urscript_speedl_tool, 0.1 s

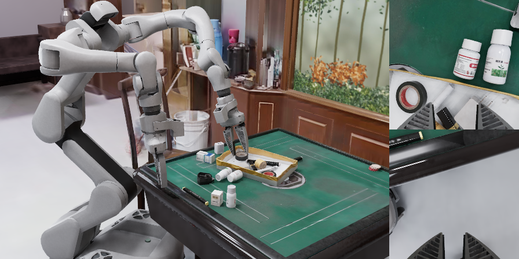R -107 697 1396, 11 99 -8, 31 -11 -94, 22. L 187 741 1768, 27 94 -18, -83 33 45, 49. Camera 847, 0 34 94, 100 0 0

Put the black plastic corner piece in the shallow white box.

speedl(in_tool([0.000, 0.000, 0.000, 0.00, 0.00, 0.00]), a=5) # right
rq_move(205) # right
speedl(in_tool([0.202, 0.075, -0.044, -0.35, -0.07, 1.76]), a=5) # left
rq_move(150) # left
